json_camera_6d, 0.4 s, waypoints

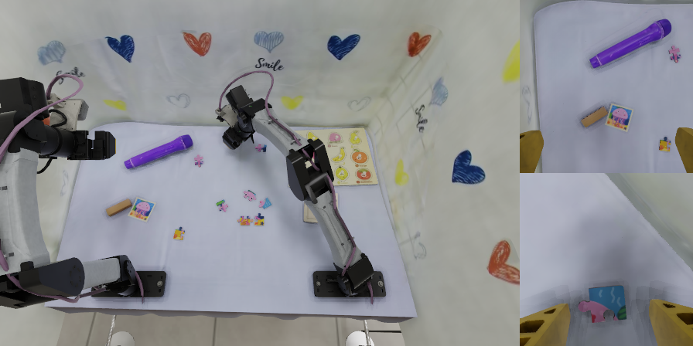R -83 -127 1050, -32 18 93, 65 -68 35, 55. L -407 -61 703, -1 0 100, 100 -1 1, 94. Camera 907, 1 -46 -89
{"right": {"position": [-0.083, -0.127, 1.050], "rotation": [-0.693, -0.714, -0.101, 0.645, -0.677, 0.354], "gripper": 0.055}, "left": {"position": [-0.407, -0.061, 0.703], "rotation": [-0.007, -1.000, 0.000, 1.000, -0.007, 0.008], "gripper": 0.094}}

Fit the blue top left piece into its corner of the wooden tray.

{"right": {"position": [-0.086, -0.119, 1.054], "rotation": [-0.710, -0.699, -0.090, 0.628, -0.685, 0.370], "gripper": 0.054}, "left": {"position": [-0.407, -0.061, 0.703], "rotation": [-0.007, -1.000, 0.000, 1.000, -0.007, 0.008], "gripper": 0.094}}
